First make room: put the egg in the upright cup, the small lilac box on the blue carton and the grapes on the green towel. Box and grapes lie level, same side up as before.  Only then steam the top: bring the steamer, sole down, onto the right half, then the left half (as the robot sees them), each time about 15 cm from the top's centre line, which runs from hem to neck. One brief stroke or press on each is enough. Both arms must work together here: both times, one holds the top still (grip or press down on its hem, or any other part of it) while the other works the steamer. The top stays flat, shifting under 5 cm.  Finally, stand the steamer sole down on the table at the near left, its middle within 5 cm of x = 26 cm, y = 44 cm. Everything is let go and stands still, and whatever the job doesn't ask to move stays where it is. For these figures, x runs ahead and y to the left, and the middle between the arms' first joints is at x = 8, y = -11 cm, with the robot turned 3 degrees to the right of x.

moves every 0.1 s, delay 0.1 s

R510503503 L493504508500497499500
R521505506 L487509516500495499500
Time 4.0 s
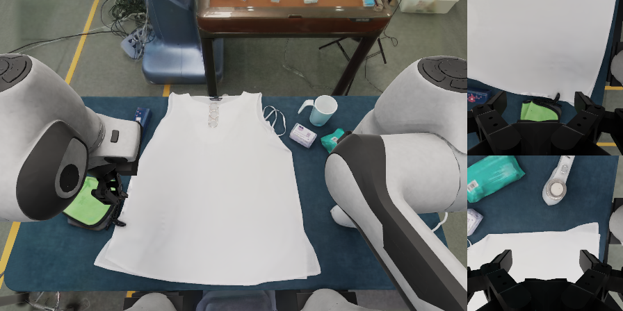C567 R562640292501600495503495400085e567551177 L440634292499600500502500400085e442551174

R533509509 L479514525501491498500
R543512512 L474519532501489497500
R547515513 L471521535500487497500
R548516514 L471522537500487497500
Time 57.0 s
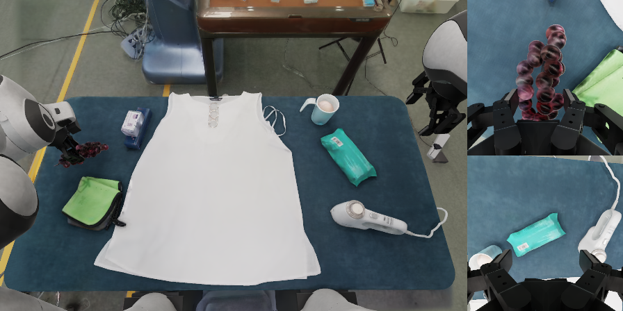C567 R612637329501600495504495400085e572544222 L370690328500600497553498415055e424557251

L518492443503501500490
L519492443503502500490
L518493443503502500490
L518493444503502500490
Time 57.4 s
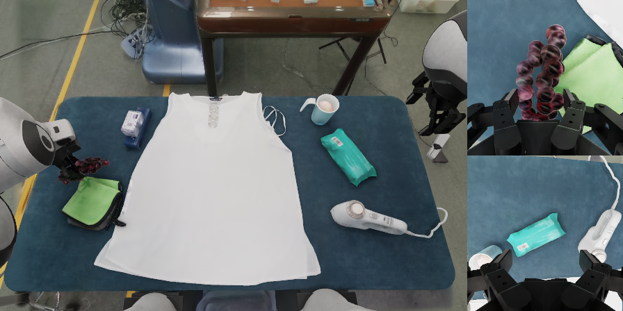C567 R612637329501600495504495400085e572544222 L374690314500600497553498415055e426551241

L518493445503502500490
L514493459503502500490
L513498465503501500490
L510503471503501500490
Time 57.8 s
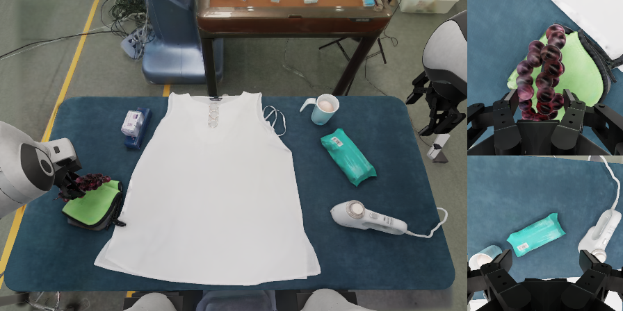C567 R612637329501600495504495400085e572544222 L378690301500600497553498415055e427548233

L508506474503501500490
L506510480
L503511485502502500490
L502510490502502500490
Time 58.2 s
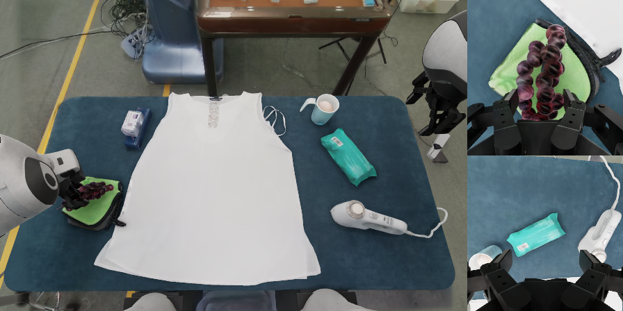C567 R612637329501600495504495400085e572544222 L380693295500600498553498415055e428547231

L500510493
L499511495
L498509496
L498510497
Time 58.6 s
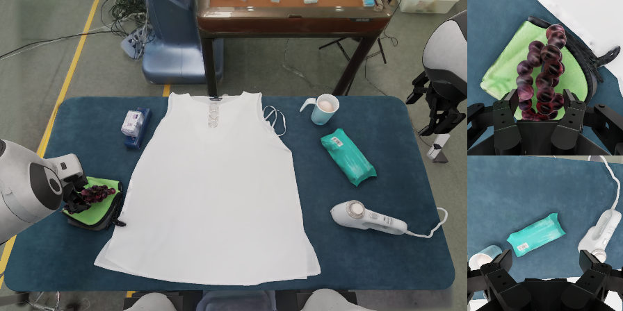C567 R612637329501600495504495400085e572544222 L381695294500600498552498415055e428547231

L499510498
L499511498
L499509499
L500507499
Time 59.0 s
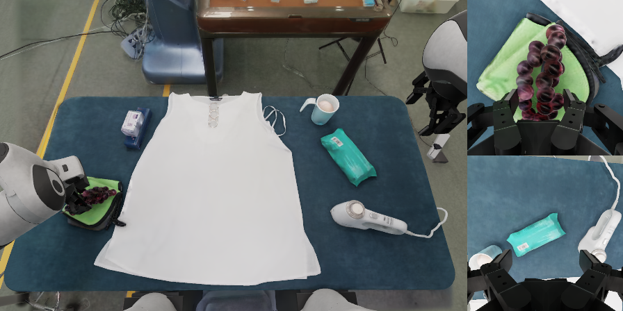C567 R612637329501600495504495400085e572544222 L380697294500600498552498415055e427548233

L500505499
L500504499
L500504499502501500530
L500504499502501500530
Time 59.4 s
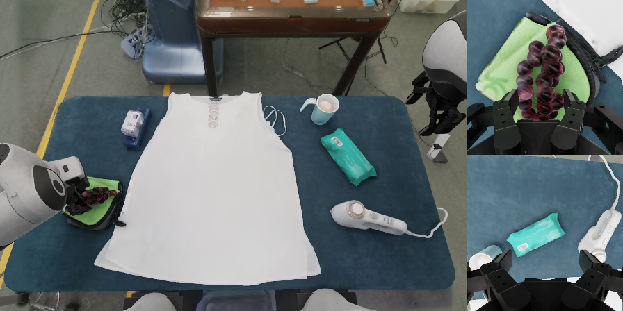C567 R612637329501600495504495400085e572544222 L380697294500600498552499415055e427548234

L500504499502500500530
L500503499501500500522
L500501500501500500513
hold
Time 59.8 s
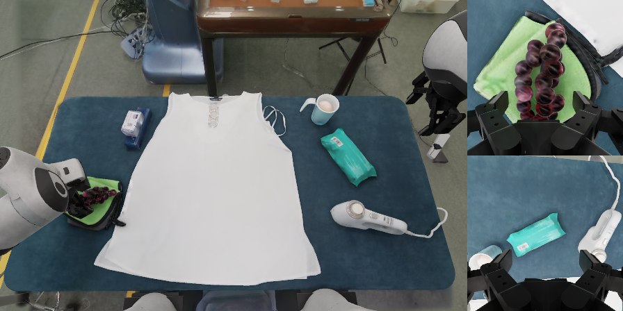C567 R612637329501600495504495400085e572544222 L380699293500600500552500415085e427548234

hold
hold
hold
hold
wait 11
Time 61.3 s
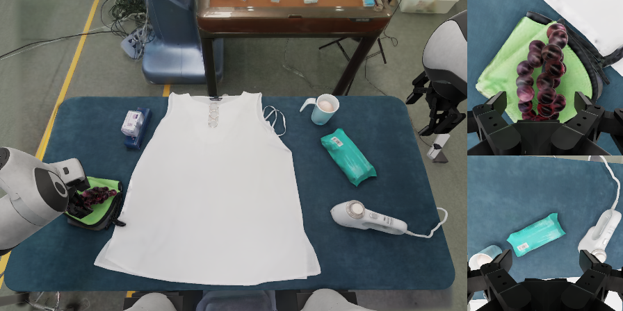C567 R612637329501600495504495400085e572544222 L380698294499600501552501414085e427548233

hold
L501488498
L502476498
L507464498499501499500
L511455496
L522457494499502499500
L531461492499503500500
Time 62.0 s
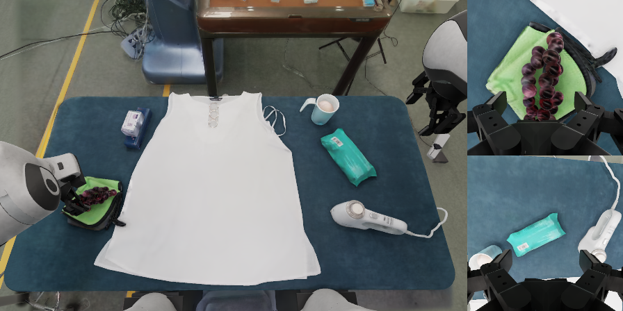C567 R612637329501600495504495400085e572544222 L382688295501600501550501414085e430546224

L542473490499504500500
L549483490498504500500
L552490490498505499500
L551494490498505500500
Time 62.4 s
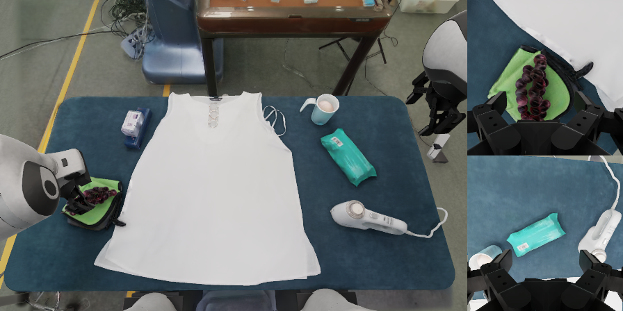C567 R612637329501600495504495400085e572544222 L395682294502600502546501411085e434543213

L549495491498505500500
L548495491498505500500
L548495492498505500500
L548494492499504500500
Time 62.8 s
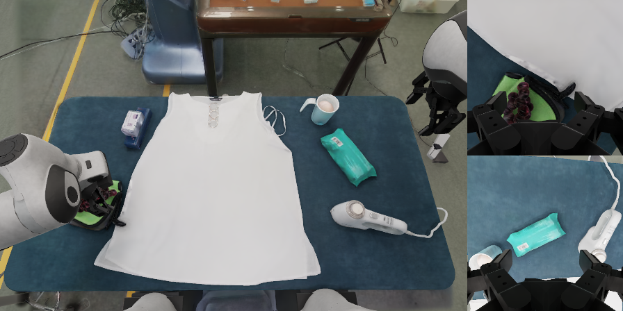C567 R612637329501600495504495400085e572544222 L409681293503600501540500408085e437543207

L549494493499504499500
L550494493499504499500
L551494493499504499500
L551494493499504499500
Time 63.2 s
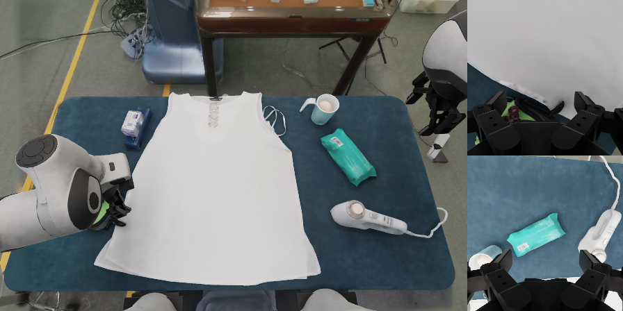C567 R612637329501600495504495400085e572544222 L423680292503600501534500406085e439543202

L551494493499504499500
L550494493499504498500
L550494493499504498500
L550494493499504498500
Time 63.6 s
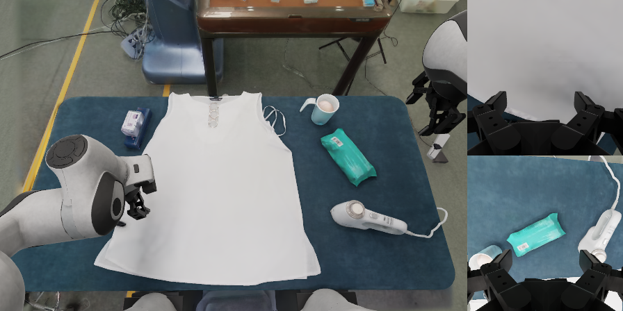C567 R612637329501600495504495400085e572544222 L438679291505600501528499404085e440544198

L550494493499504499500
L551494493499504499500
L551494493499504499500
L551495494499505499500
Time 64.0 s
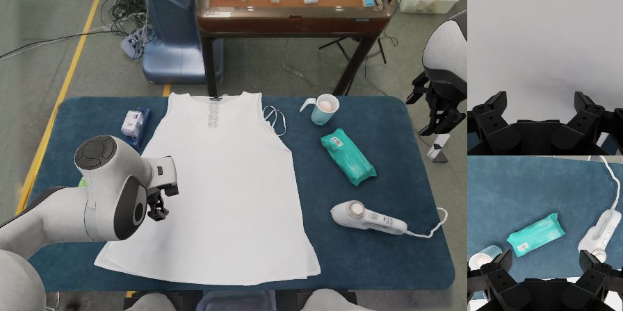C567 R612637329501600495504495400085e572544222 L453678290506600501522500402085e440544196

L550495494498505499500
L551494495498504499500
L551494497499504499500
L553494498498504499500
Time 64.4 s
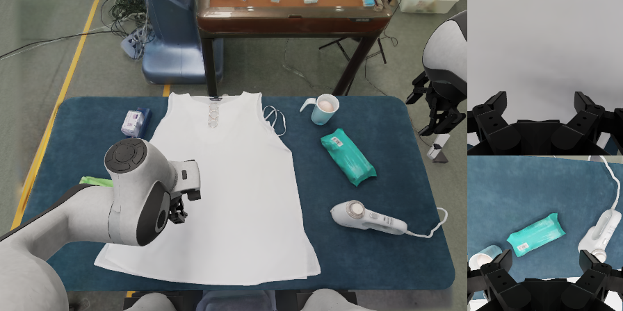C567 R612637329501600495504495400085e572544222 L466677288507600501516500401085e440544196

L553494498498505499500
L554496498498505499500
L554497499497505499500
L555499499497504499500
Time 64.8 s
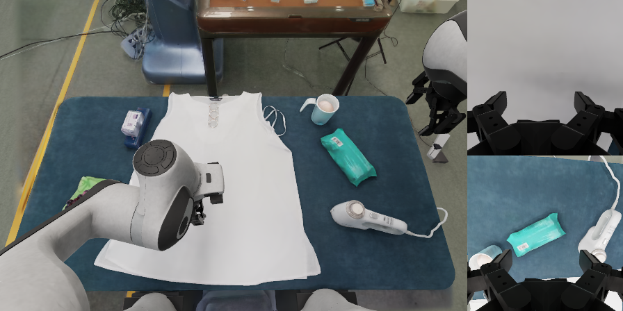C567 R612637329501600495504495400085e572544222 L480675287509600502509501400085e441544197

L556499499497504499500
L556500499497504499500
L557500499497505499500
L557501500497505499500
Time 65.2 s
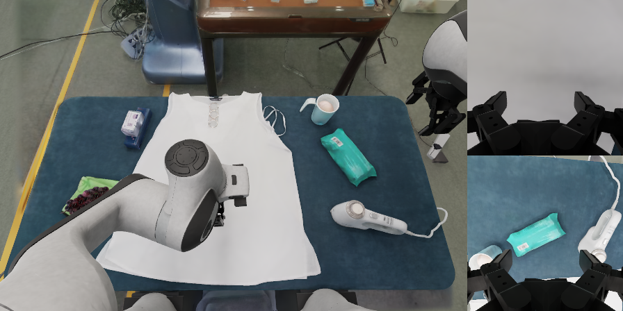C567 R612637329501600495504495400085e572544222 L494674286510600501503501400085e443543201

L558501500497505499500
L558501499497504499500
L558502499497504499500
L559502499497504499500
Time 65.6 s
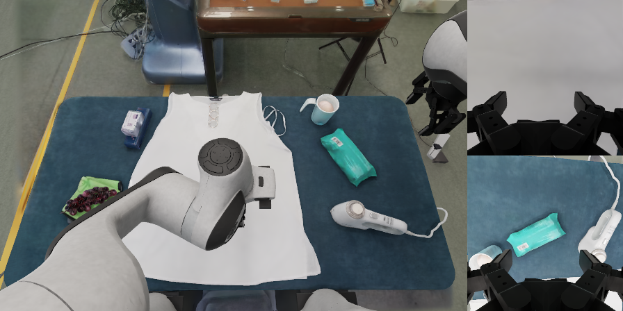C567 R612637329501600495504495400085e572544222 L509673286511599501497501400085e446543206

L559502499497504499500
L559502500497505499500
L558503500497505500500
L557503500498505500500
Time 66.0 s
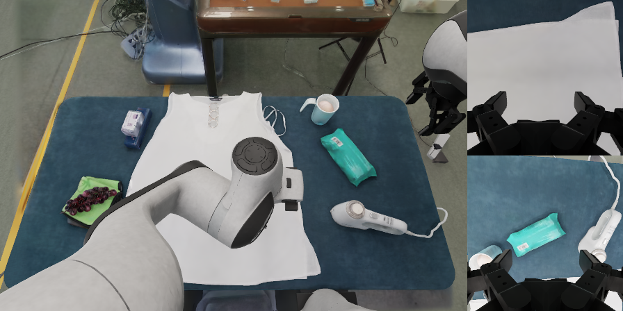C567 R612637329501600495504495400085e572544222 L524671285513599499491501400085e450544212

L557504500498505501500
L556504500498505501500
L557504500498505501500
L556504500498505501500
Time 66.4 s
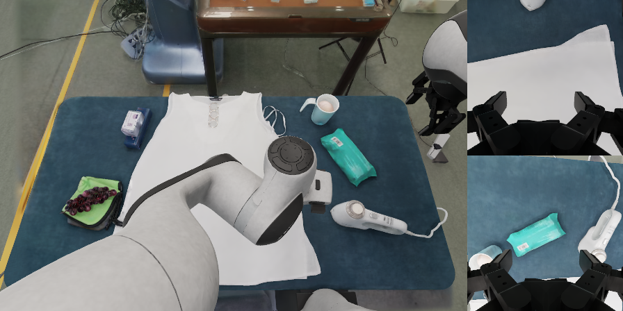C567 R612637329501600495504495400085e572544222 L538671284515599499485501401085e455545218

L556504500497505501500
L556504499497505501500
L556504500497505501500
L556505500498505501500
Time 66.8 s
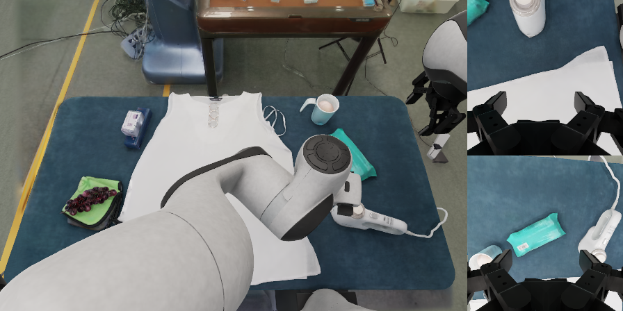C567 R612637329501600495504495400085e572544222 L553669283516599498479501402085e460547225

L556505500498505502500
L556506500498505502500
L556506500498505502500
L556507500498504502500
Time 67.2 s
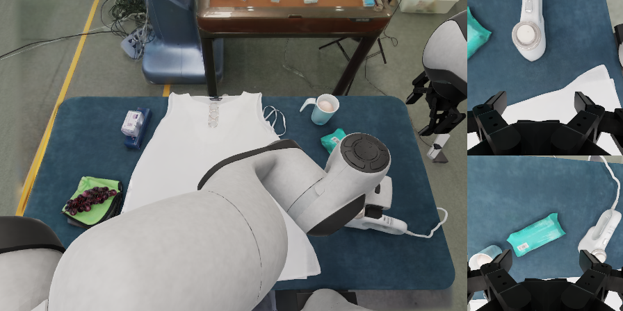C567 R612637329501600495504495400085e572544222 L567668282517598497472502404085e466550231

L556508501498504502500
L555508501498504502500
L541510503499503502500
L536515504499502502500
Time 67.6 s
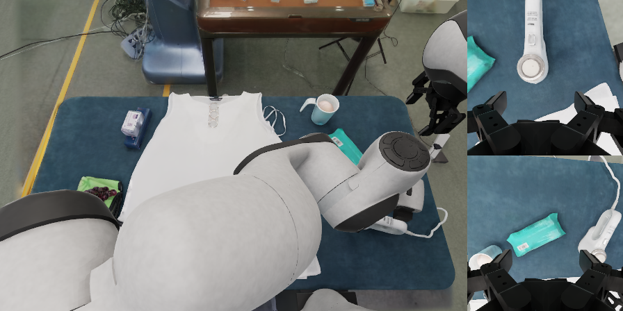C567 R612637329501600495504495400085e572544222 L581667281518598495467502406085e472555237

L531519504499501503500
L529520504499500503500
L525519504499500503500
L521520505500499503500
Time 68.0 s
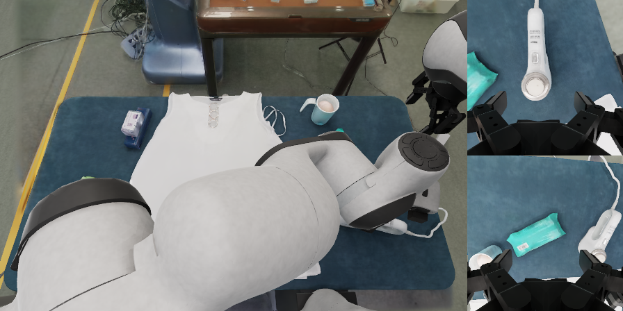C567 R612637329501600495504495400085e572544222 L589669280519598494464501407085e477559240

L516520506500499504500
L513520506500498504500
L511520506500498504500
L510519506501498504500
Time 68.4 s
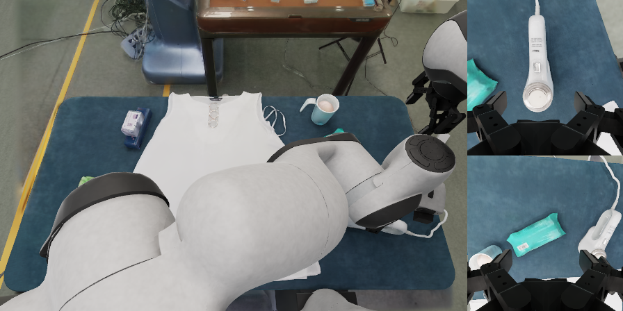C567 R612637329501600495504495400085e572544222 L592672280519598493464500407085e480561243

L510519506501498504500
L510519506501499503500
L508517506501499503500
L506515506501498503500
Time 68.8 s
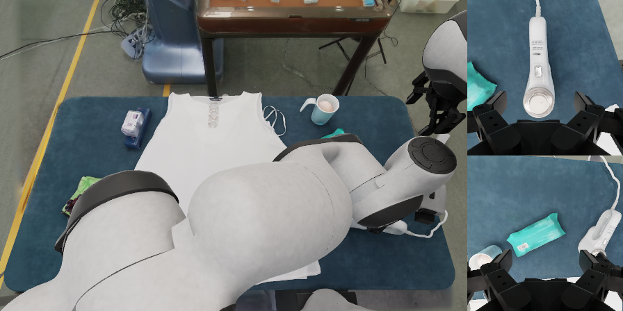C567 R612637329501600495504495400085e572544222 L594674280519598493464500407085e481563244

L505513507501498503500
L504512506501498503500
L504511506501498503500
L503512506501498503500
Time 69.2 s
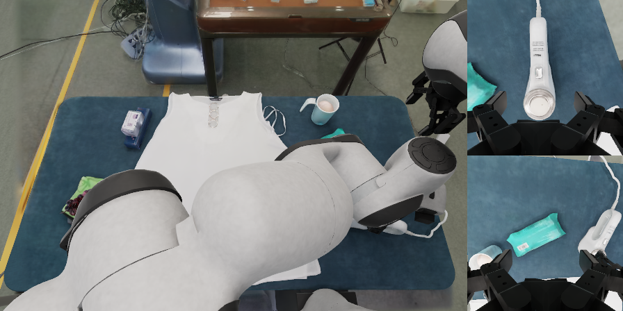C567 R612637329501600495504495400085e572544222 L594675281518598493464500407085e482564244

L503511505501499503500
L503508503
L502504501
hold
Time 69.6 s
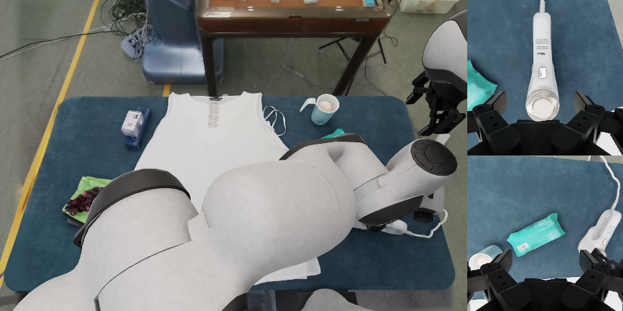C567 R612637329501600495504495400085e572544222 L595678282516599494465500406085e484566245

L499498500
L498497500
L498497500
L497498500
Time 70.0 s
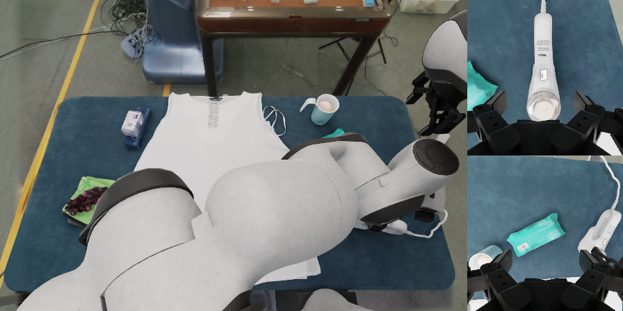C567 R612637329501600495504495400085e572544222 L596678282516599494465500406085e485566245

L497498499
L497498499
L497498499
L497498499
L497498499
L497499499
L497499499
L497500499
L498501499
L498501500
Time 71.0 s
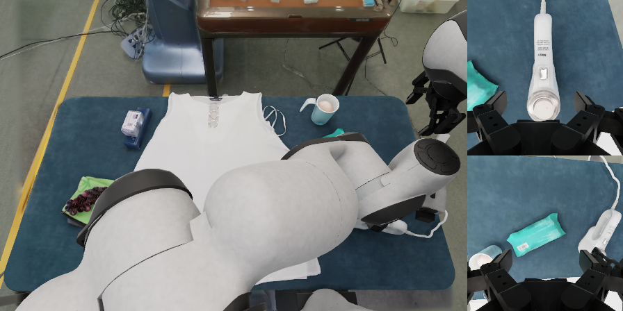C567 R612637329501600495504495400085e572544222 L595677282516599494465500406085e484566245

hold
hold
hold
hold
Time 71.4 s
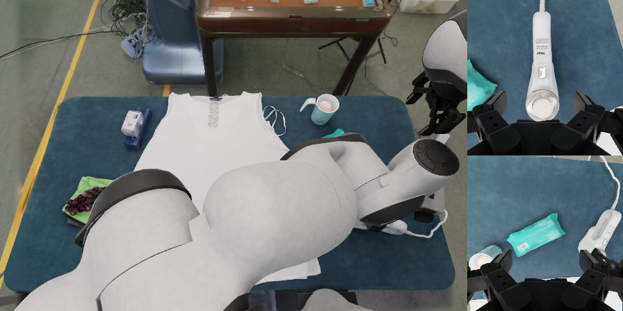C567 R612637329501600495504495400085e572544222 L595677282515599494465500406085e485566245

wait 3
L509506496
L518511492
L527521489
L535530487500499499500
L535539491
L532544495
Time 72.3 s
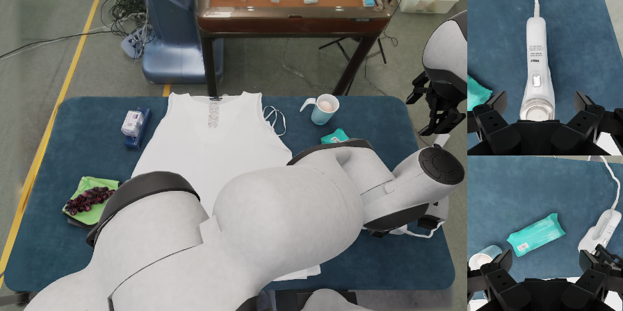C567 R612637329501600495504495400085e572544222 L600683277515599494464500407085e488569245

L525540501
L519534505
L516522506
L515513506
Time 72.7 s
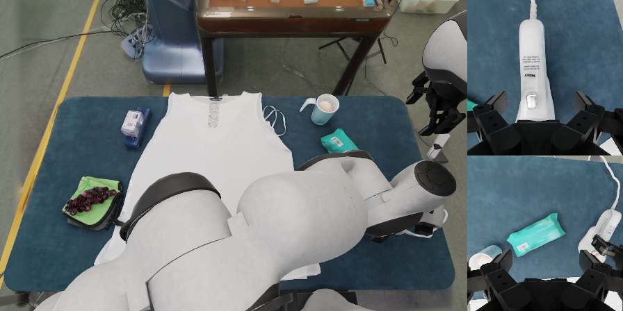C567 R612637329501600495504495400085e572544222 L602691277515599493465499406085e492574247

L514507504
L514505503
L513506503501498499460
L512506503501498499460
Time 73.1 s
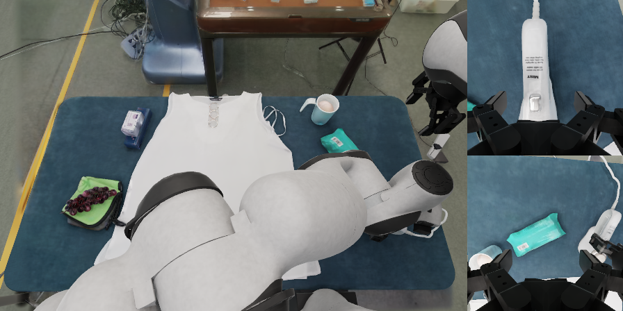C567 R612637329501600495504495400085e572544222 L603691277516599494465500406082e493575247

L510507502500499499460
L508506501500499499460
L505504501500499500460
L502502502500499500460
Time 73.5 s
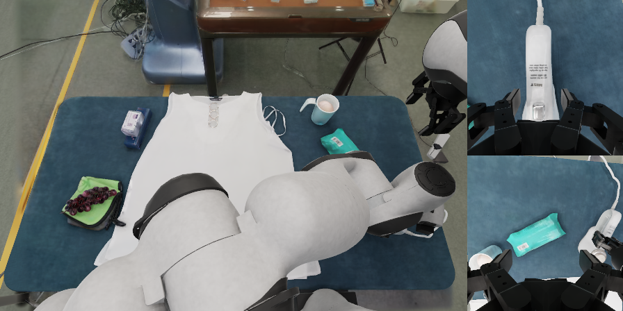C567 R612637329501600495504495400085e572544222 L605693278516598494466500406042e494577248

L500499501500500500460
L499498500500500500465
L498498500500500500465
L498498500500500500465
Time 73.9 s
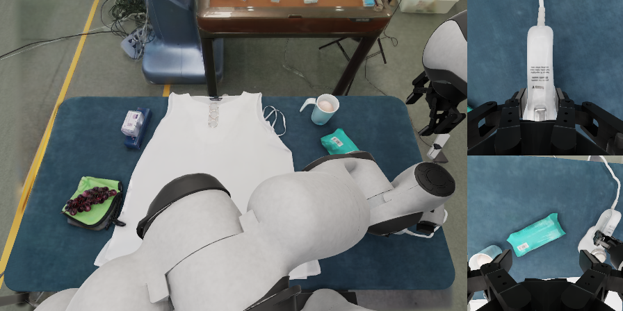C567 R612637329501600495504495400085e572544222 L606694278516598494467500406035e495577248

L498498500
L498498500
L498498500
L498498500
L498490500
L498482500
L498471500
L498461500
L497454499
L496451497
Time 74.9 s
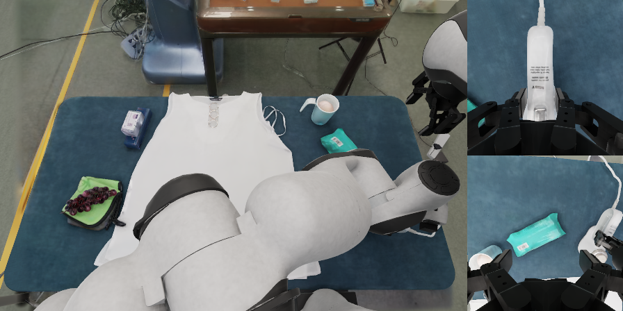C567 R612637329501600495504495400085e572544222 L606688279517598496467502406035e494576247

L495461495
L495472493497500501490
L495483493497500501490
L495489492497500501490
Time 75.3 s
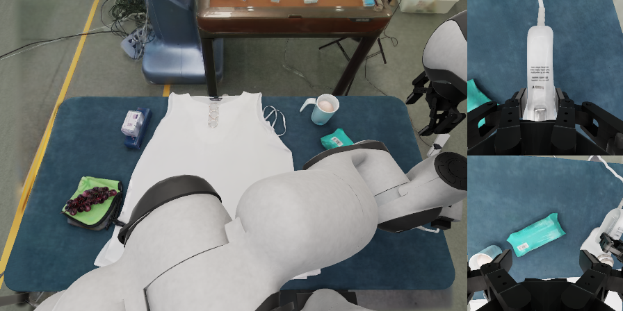C567 R612637329501600495504495400085e572544222 L606681280517598497466503406035e492572245

L495491492497500501490
L496491492497500501490
L496491493497500501490
L497492496
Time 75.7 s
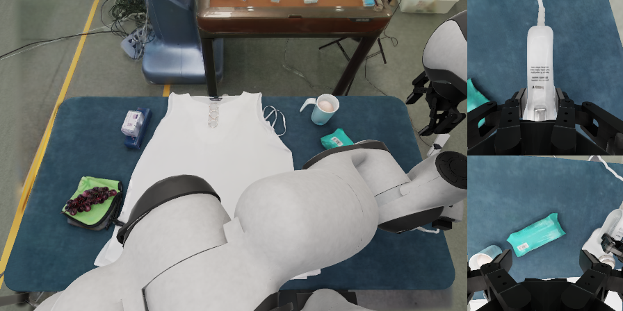C567 R612637329501600495504495400085e572544222 L606680278516599495467500406035e491572245

L497493498
L498497500
hold
L499502500
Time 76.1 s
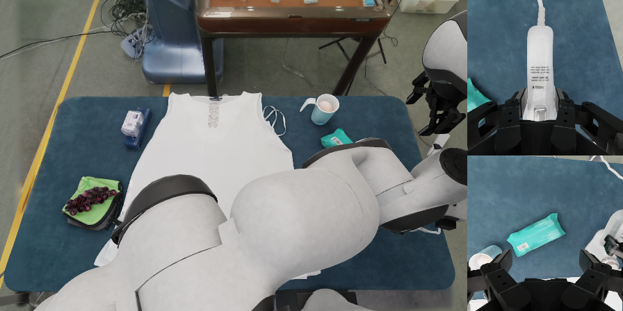C567 R612637329501600495504495400085e572544222 L605678278516599494467500405035e491571245

L499503499
L499502500
hold
hold
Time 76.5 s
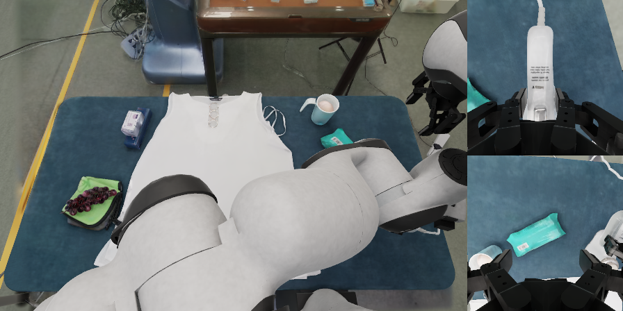C567 R612637329501600495504495400085e572544222 L605679278516599494467499406035e490571245

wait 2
R492506501500499501500 L494500500
R484512502499497502500 L487500500
R474520503499494504500 L476500501500498499490
R465527504499491506500 L468499501
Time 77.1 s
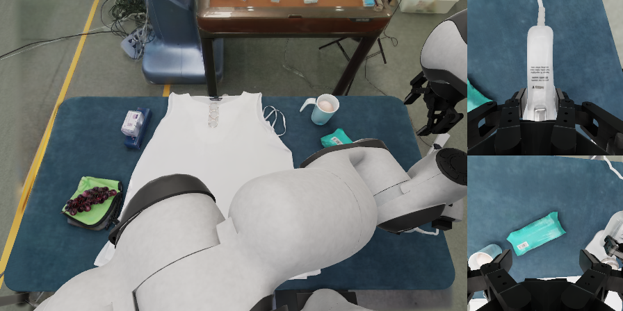C567 R609638330499600494505494400085e572544223 L602679278515599493467499406035e489569245

R462532504499489507500 L462498501501497499490
R462534505500489507500 L459497500501497499490
R463534505500489507500 L458496498502497499490
R464534505501489507500 L457496497502497499490
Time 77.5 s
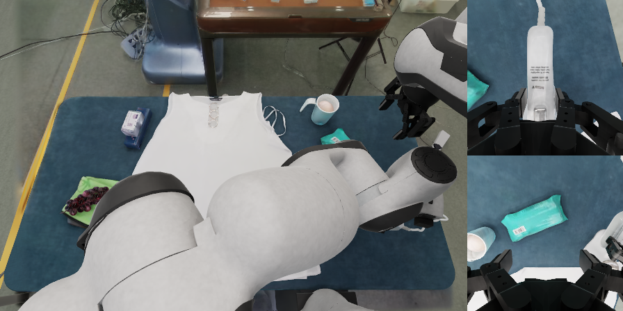C567 R597647331493599490514491401085e571545227 L592680279516599494470499405035e483564243

R464533505501488507460 L456496497501497499490
R464533506501488507460 L456496497501497499490
R464533506501488507460 L458495499502497499490
R464533506501488506460 L459496499502497499490
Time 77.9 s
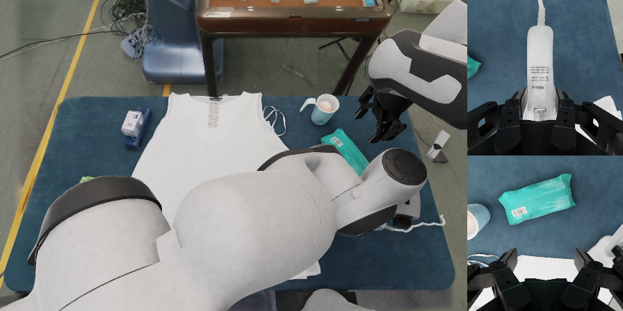C567 R586656332486598487524491403063e570546232 L580680278515599494473498404035e477558240

R464533506501488506460 L459495499502497499490
R464533506501489507460 L460495499502497498490
R464533506501489507460 L461494499502497498490
R465534506502489507465 L461494499502497498490
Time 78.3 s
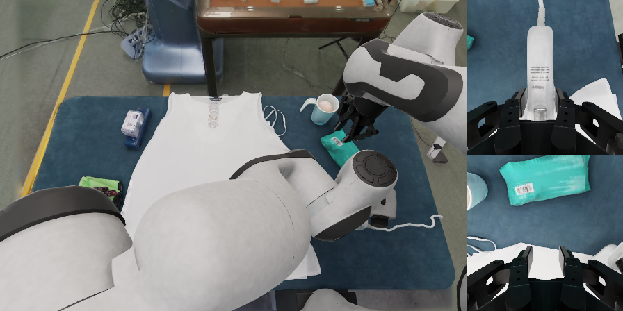C567 R574664333481597484534491407026e569547237 L568680278515599494476498403035e471554236

R465534506502488507475 L461494500502497499490
R465534506501488507484 L462494500502497499490
R465533506501488507493 L463494501502497498490
R465533508501489507500 L464493500503497498490
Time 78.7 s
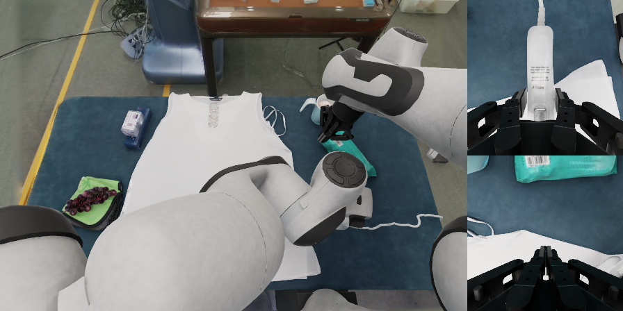C567 R563674333476595480544493411002e567550244 L556680278515599494479497402035e465550231

R465532510502489507500 L464493501503497498490
R465532512502489507500 L463493501503497498490
R466533511501489507499 L464493501503497498490
R467534511501490506499 L464492502503498498490
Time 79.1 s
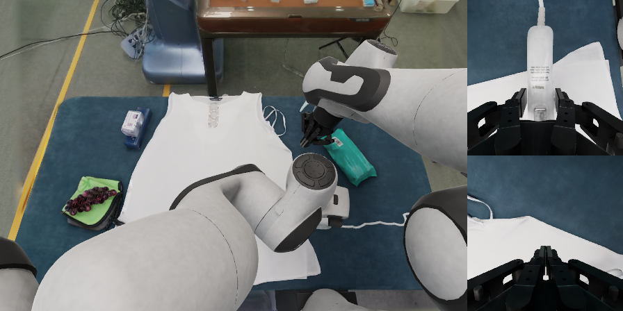C567 R550683334471592476554495416002e564554252 L542681277516599494483497401035e459547224

R470536509502491505499 L465492502503498499490
R472537508502492505499 L464492503503498499490
R476535505502493504499 L465493503503497499490
R480532504502494503499 L465494504503497498490
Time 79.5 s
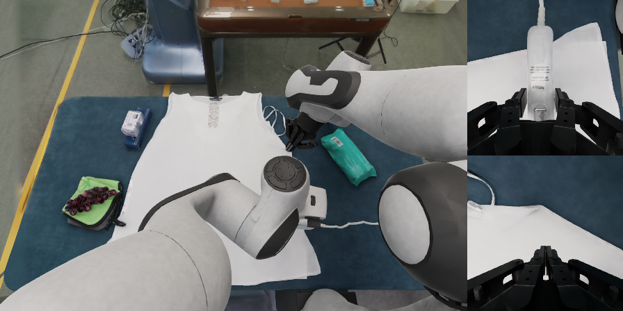C567 R542692334468591473559496420002e563558258 L532681276516599495486497401035e456545219

R484531503503496503499 L468499504503497498490
R485530502503497502499 L469504504503498499490
R487530501503497502499 L475510505503499499490
R488530499503497501499 L483513505503499499490
